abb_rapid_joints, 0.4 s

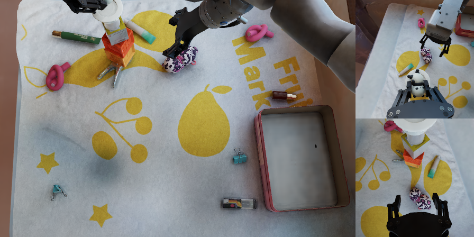R joints 75 24 -90 -65 41 34 46, 520 6 161, 9 52 -85, 98 -18 0, 72. L joints -74 48 71 -77 -37 38 -59, 543 145 276, 22 -60 -77, -94 -34 0, 28. Camera 154 9 846, 25 -3 -97, -1 -100 2
T_ROB_R: MoveAbsJ [74.9,23.8,-90.3,-65.1,41.2,33.7,45.7], vmax, fine, tool0;
T_ROB_R: g_MoveTo 71.6;
T_ROB_L: MoveAbsJ [-74.4,47.7,71.2,-76.7,-37.1,37.9,-59.4], vmax, fine, tool0;
T_ROB_L: g_MoveTo 27.5;

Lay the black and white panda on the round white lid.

T_ROB_R: g_MoveTo 72.4;
T_ROB_L: MoveAbsJ [-73.5,46.1,71.4,-75.7,-37.0,37.6,-58.1], vmax, fine, tool0;
T_ROB_L: g_MoveTo 20.4;
